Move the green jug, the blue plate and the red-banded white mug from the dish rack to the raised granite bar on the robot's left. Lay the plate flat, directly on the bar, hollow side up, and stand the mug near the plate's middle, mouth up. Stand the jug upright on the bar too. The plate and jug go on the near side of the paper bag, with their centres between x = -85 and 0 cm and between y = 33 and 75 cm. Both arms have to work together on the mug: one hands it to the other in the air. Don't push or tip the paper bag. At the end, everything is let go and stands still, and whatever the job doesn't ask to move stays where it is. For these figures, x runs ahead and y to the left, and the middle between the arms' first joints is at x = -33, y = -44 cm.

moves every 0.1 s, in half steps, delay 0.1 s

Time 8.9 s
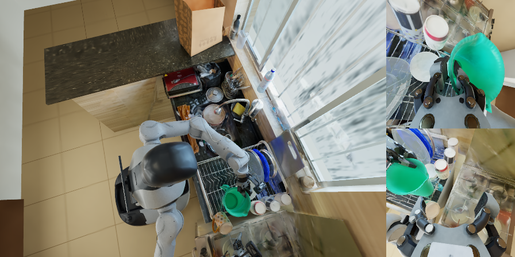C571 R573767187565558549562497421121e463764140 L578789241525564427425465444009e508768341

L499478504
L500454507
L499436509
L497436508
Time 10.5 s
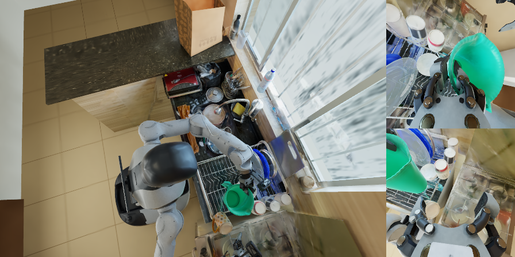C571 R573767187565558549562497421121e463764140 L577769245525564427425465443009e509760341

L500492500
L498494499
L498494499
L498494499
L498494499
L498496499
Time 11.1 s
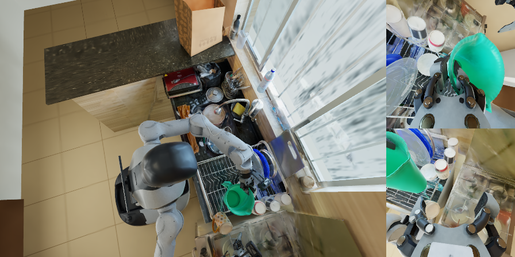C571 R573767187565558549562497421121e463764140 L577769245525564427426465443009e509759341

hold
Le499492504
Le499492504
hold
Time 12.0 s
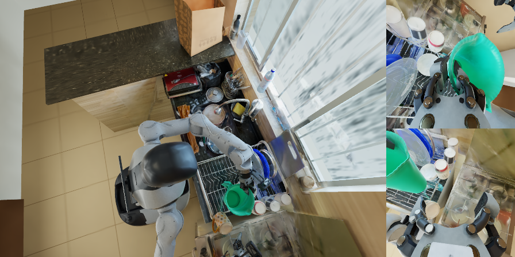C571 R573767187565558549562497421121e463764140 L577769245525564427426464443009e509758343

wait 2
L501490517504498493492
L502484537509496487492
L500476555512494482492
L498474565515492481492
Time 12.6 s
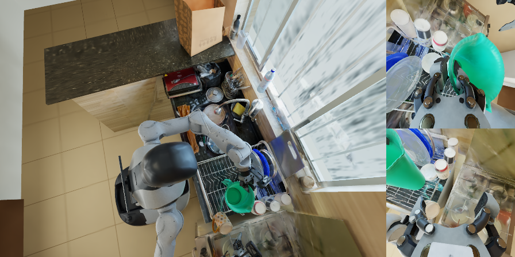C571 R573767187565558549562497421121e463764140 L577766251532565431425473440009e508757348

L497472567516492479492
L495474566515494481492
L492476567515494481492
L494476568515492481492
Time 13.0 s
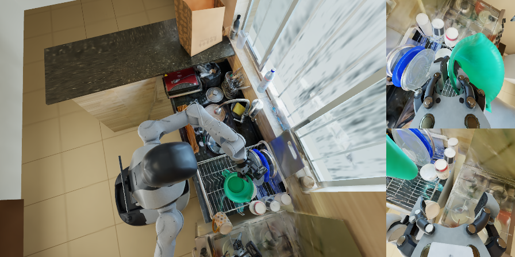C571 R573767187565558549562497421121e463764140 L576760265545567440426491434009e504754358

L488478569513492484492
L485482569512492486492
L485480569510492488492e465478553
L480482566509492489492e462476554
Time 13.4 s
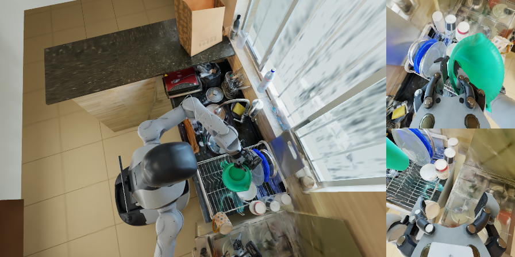C571 R573767187565558549562497421121e463764140 L574756279555566449429504429009e498751368

L478486569509492489492
L476490566508492491492
L473488566506492494492
L470490567506492494492
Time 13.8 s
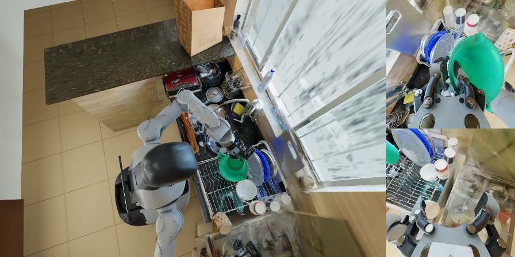C571 R573767187565558549562497421121e463764140 L568754293561566456434512426009e490749378

L472490565504492493492
L470494564503492495492e444490545
L467496565502492497492e437488545
L469496566502492497492
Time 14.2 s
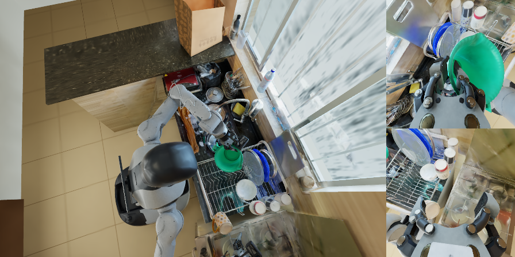C571 R573767187565558549562497421121e463764140 L562753306566565461438516423009e479748387

L465496563502492497492
L464496562499490497492
L462498561499492497492
L464500562499492497492
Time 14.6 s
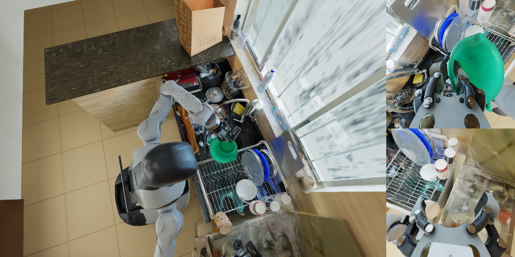C571 R573767187565558549562497421121e463764140 L554752318569564465443517420009e466748394

L464498562498490499492
L462500561498490499492
L460500560499492497492
L458500561498492499492
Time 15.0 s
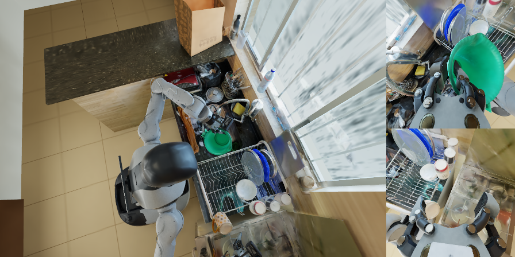C571 R573767187565558549562497421121e463764140 L546752331571563468448517416009e450749398

L460500560496490499492
L460500560497490498492
L458504561497490498492
L458504561496490499492
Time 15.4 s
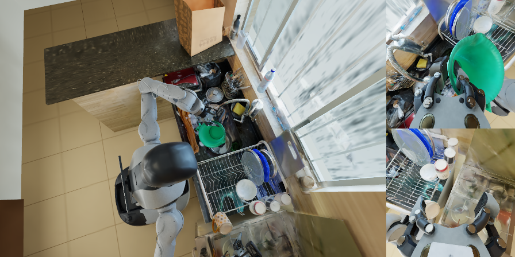C571 R573767187565558549562497421121e463764140 L537753342574561470453514413009e430747398

L456504560497488501492
L456502560496488499492
L456502560496490499492
L455506561494488501492
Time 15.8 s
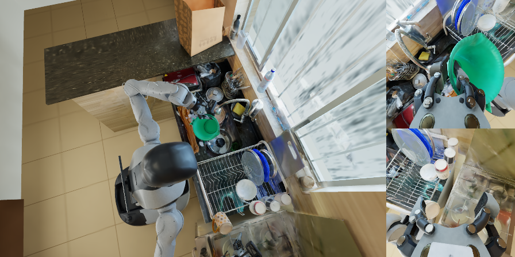C571 R573767187565558549562497421121e463764140 L528753354576560473459511409009e411744393

L454504559494488501492
L455504557494488501492
L454502559493488500492e428482446
L452502559493488500492e432482443
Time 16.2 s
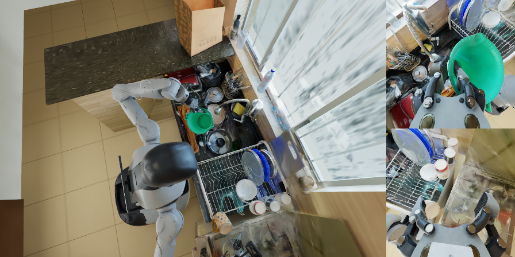C571 R573767187565558549562497421121e463764140 L519754364577559475465507407009e396742384

L453504560493486500492
L453502557493486500492
L450500558493486500492
L451502556493488500492
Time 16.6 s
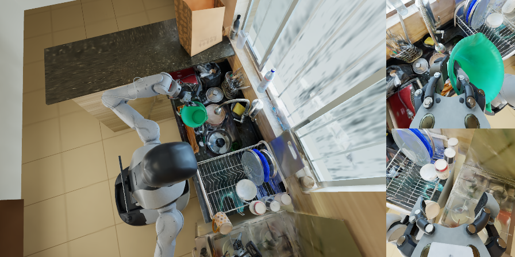C571 R573767187565558549562497421121e463764140 L509754375579558479473502404009e385741374

L451502556493488500492
L448500557491486499492
L449498555491486499492
L448500554493486500492
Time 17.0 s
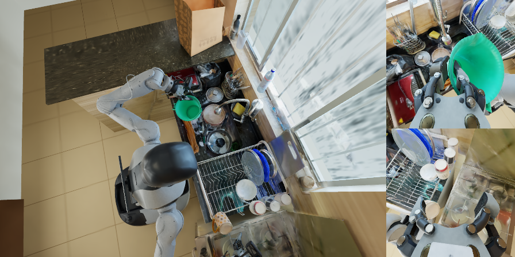C571 R573767187565558549562497421121e463764140 L498754386581556483481497402009e379742365

L448500554493484500492e479494462
L448498554493484500492e483494465
L446498553493484500492
L444498552491484499492
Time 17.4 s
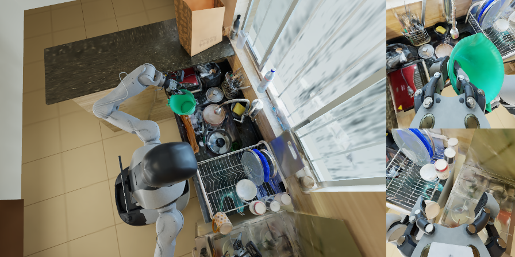C571 R573767187565558549562497421121e463764140 L488754396582556488491492401009e375742359

L445498550491484499492
L445496550493484500492
L444496549494482498492
L444496549494482498492
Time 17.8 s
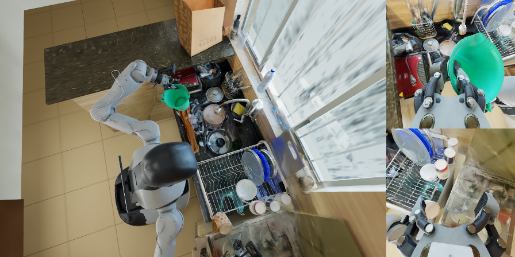C571 R573767187565558549562497421121e463764140 L476753406584554495503486401009e373742354

L442494548493482500492
L442492548493480500492e493510488
L443492546494480501492e495510489
L444488545494480498492
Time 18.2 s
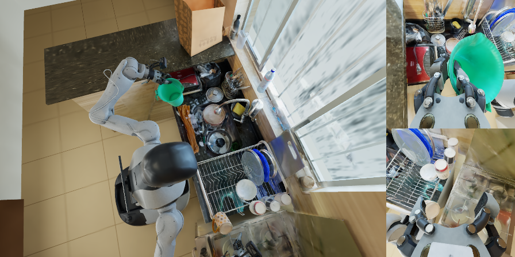C571 R573767187565558549562497421121e463764140 L465752415584554503516481403009e372742350

L440486544494478498492
L440488544496478499492
L440488544496478499492
L439486541496476499492
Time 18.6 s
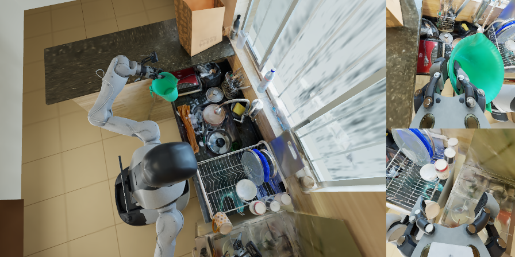C571 R573767187565558549562497421121e463764140 L453749424583554514530477407009e371741347

L439486541496474499492
L439484539497474501492e500468478
L439482539497474501492e501464477
L436484539496474502492
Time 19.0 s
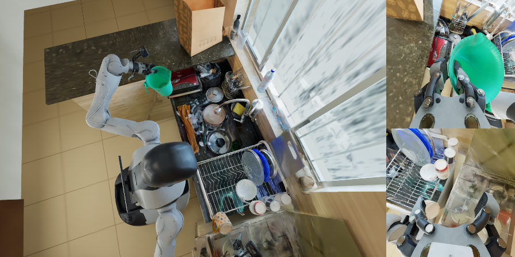C571 R573767187565558549562497421121e463764140 L441746432580554528546475415009e370738343

L437484538494474501492
L436482535497472501492
L436480535497472501492
L436478535497472501492
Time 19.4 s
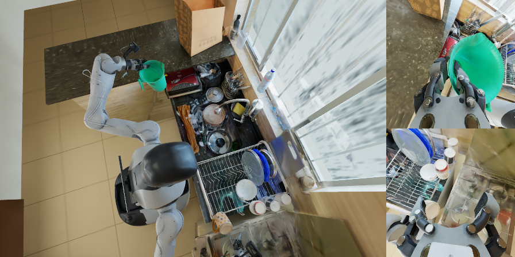C571 R573767187565558549562497421121e463764140 L428743439573555541562472427009e371733340

L438478533499472502492
L436478532499470502492
L433480533499470502492
L433480533499472502492
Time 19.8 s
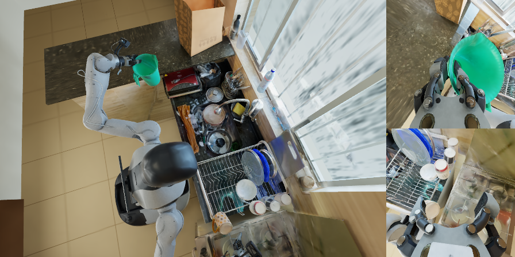C571 R573767187565558549562497421121e463764140 L415739446563556554576471442009e371730338

L434482531499470502492
L434484531499470502492
L434488531496472502492
L433490533496470502492
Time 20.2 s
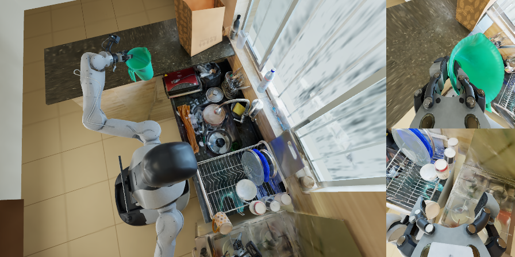C571 R573767187565558549562497421121e463764140 L402736453550557565587470460009e372727337

L433492533499472502492
L433496533499474502492
L433500533497474501492
L436504535497476501492
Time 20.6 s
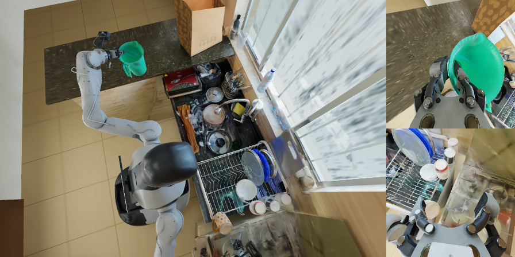C571 R573767187565558549562497421121e463764140 L388735459536558573593470479009e374724339

L436510535497478501492
L438514536497478501492
L441520535497482501492
L448522533497486501492
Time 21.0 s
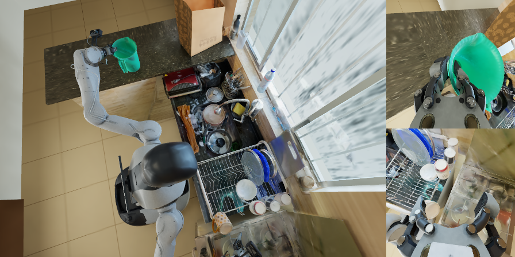C571 R573767187565558549562497421121e463764140 L376738466525560576595469493009e375723344

L464516522498490499492
L476518515498494499492
L477522513500494500492
L480524513
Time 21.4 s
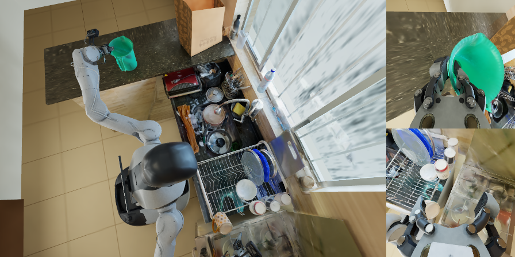C571 R573767187565558549562497421121e463764140 L369742470521560577595469499009e376725348

L487516508
L492514504500498500492
L493514503
L494516501
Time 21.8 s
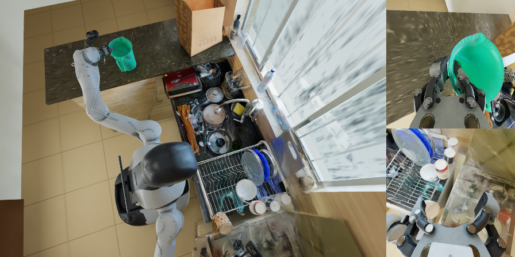C571 R573767187565558549562497421121e463764140 L368745472520560577595469500009e375726348

L497512501
L497510501
L497510501500498500492
L496512502
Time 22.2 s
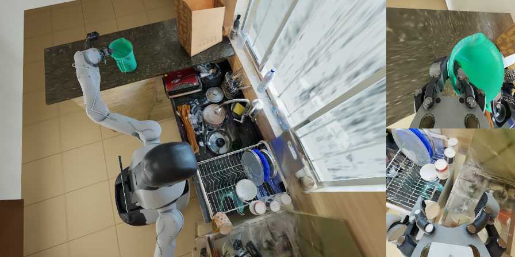C571 R573767187565558549562497421121e463764140 L367748472519560578595468501009e375727348

L497510501
L497506501
L498506499
L498506499
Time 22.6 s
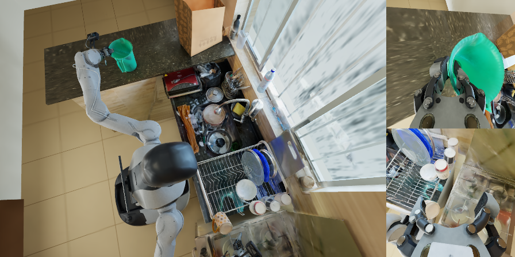C571 R573767187565558549562497421121e463764140 L367748472519559578595468501009e374728348

L498506499
L498506499
L498504499
L498504499
L498504499
L498504499
L498504499
L498504499
L498504499
L498504499
L498504499497500501540
L498504499497500501540
L503496502500500500530
L502492501503500499511
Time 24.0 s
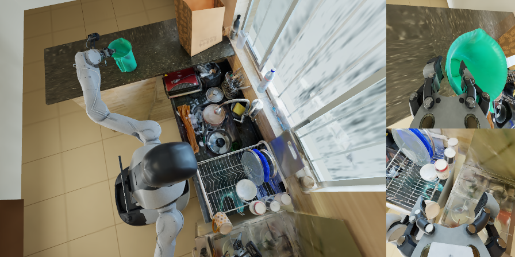C571 R573767187565558549562497421121e463764140 L367750472519561577595469501046e375728348

L502494501
L500496500
hold
hold
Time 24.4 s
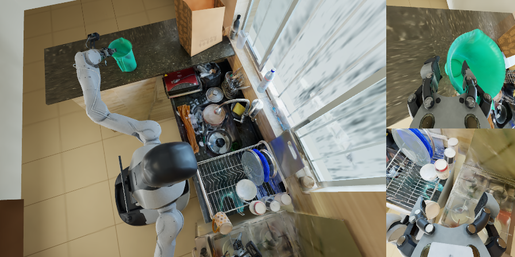C571 R573767187565558549562497421121e463764140 L367749472519560578595469501048e374727348

L498482489
L495464478
L495446468
L498438463502502501500
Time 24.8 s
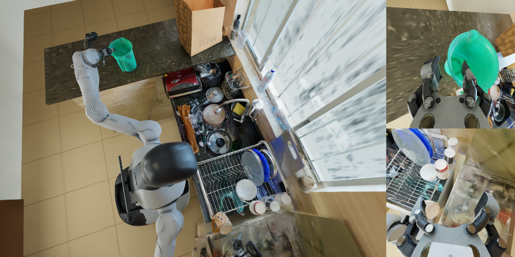C571 R573767187565558549562497421121e463764140 L366743468520560577595468501048e375726345

L497438465502504501500
L516446465505512503500
L533450464511518505500
L536456466509518504500
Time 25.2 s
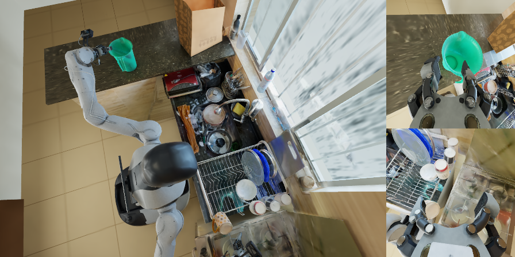C571 R573767187565558549562497421121e463764140 L369731460525557578595470492048e374723340

L544466466511520502500
L554474466512524503500
L557482464513526502500
L560486463512526500500e486530474
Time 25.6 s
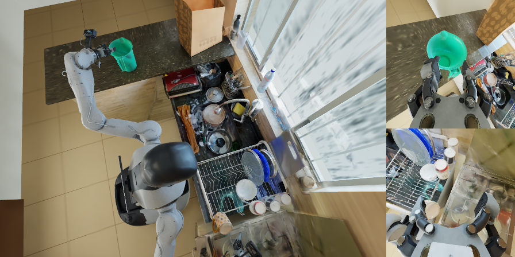C571 R573767187565558549562497421121e463764140 L380726453537552577593474473048e373725334

L560492463512524500500
L563494462512524500500
L559498462511524502500
L561500461509524501500
